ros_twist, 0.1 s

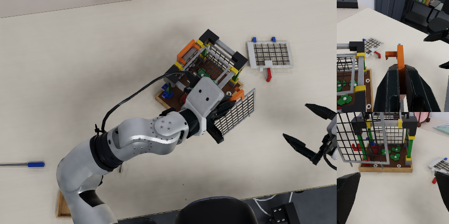R 265 -235 174, 68 68 -29, 71 -71 -1, 83. L 300 -78 250, 43 -82 -38, -83 -52 19, 7. Camera 81 62 938, 29 -2 -96, -8 -100 0

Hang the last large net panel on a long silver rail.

right_twist: {linear: {x: 0.000, y: 0.000, z: 0.000}, angular: {x: 0.00, y: 0.00, z: 0.00}}
right_gripper: {position: 0.083}
left_twist: {linear: {x: 0.091, y: -0.074, z: -0.091}, angular: {x: 0.34, y: -0.19, z: 0.25}}
left_gripper: {position: 0.000}
